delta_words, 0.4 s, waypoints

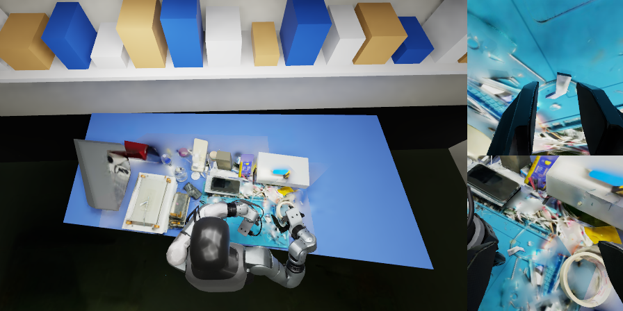R 227 953 161, -37 57 73, 90 5 42, 82. L 114 1113 163, 10 99 10, -84 3 54, 30. Camera 1157, 2 91 41, 100 -2 0

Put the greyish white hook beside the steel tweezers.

R right 0 L right 8 up 1 away 22 tipaway 3 cw 7 tipright 1 open 1
